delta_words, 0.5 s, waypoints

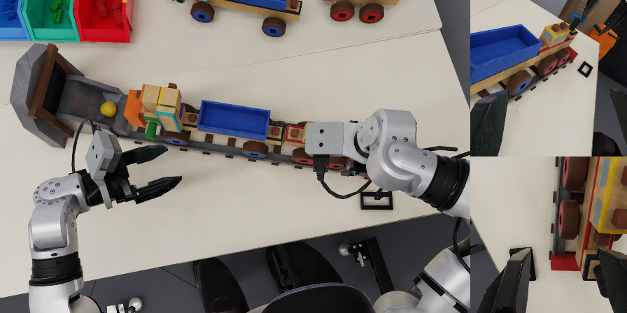R 184 666 161, -10 99 5, 9 -4 100, 43. L -106 628 137, 90 23 37, 43 -44 -79, 64. Camera 822, 0 97 23, 100 0 0

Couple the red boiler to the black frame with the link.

R right 41 down 64 near 35 tipnear 1 ccw 6 tipleft 4 open 1 L right 0 tipaway 0 open 1
